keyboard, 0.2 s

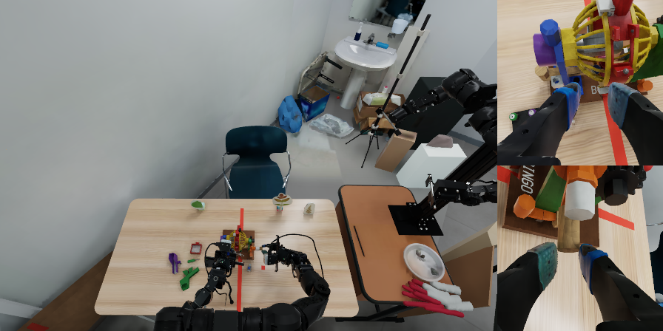R 62 1176 419, -75 50 44, 3 -64 77, 15. L -96 1102 385, 14 64 75, 98 0 -18, 22. Camera 1273, -1 78 62, 100 1 0

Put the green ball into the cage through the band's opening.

R> x15 L> a14 f11 s3
